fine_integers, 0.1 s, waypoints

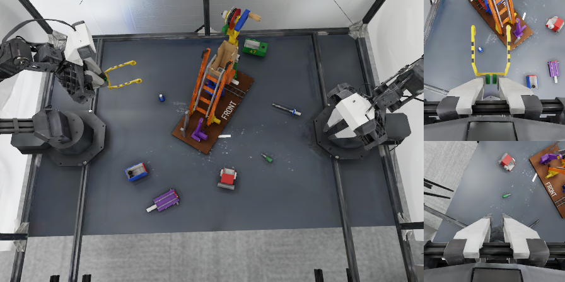R -98 -295 320, -20 46 -86, 89 46 4, 15. L 64 278 304, 16 -49 -86, -95 -32 1, 18. Camera -319 -13 968, 30 1 -95, -2 -100 -1
-9781,-29523,31971,-13790,-22983,-4245,1452,6442,27778,30352,22437,-15998,6151,1777

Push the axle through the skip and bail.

-9453,-29007,30591,-14083,-22935,-3834,1407,6696,27712,29854,22577,-16148,6022,0
